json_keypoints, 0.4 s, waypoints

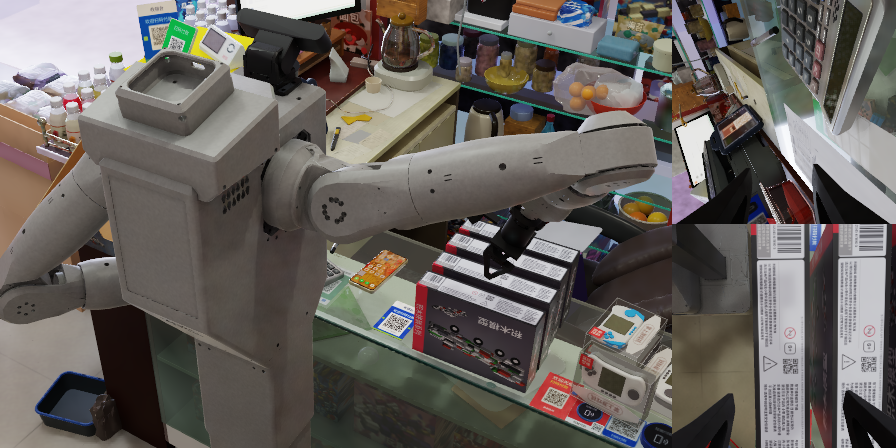R 374 -356 286, 1 35 -94, 100 -3 0, 67. L 349 206 117, 89 9 -45, -45 20 -87, 37. Base. Head 0 55. Camera -1109 -827 1466, 71 41 -58, 50 -87 0
{"right": {"points": [373.1, -397.9, 399.0, 330.8, -355.2, 286.5, 417.4, -357.5, 286.4]}, "left": {"points": [241.7, 195.0, 170.8, 335.7, 211.5, 92.7, 361.5, 200.2, 141.9]}, "base": [0.0, 0.0, 0.000], "head": [0.000, 0.958]}

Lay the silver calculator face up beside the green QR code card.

{"done": true}
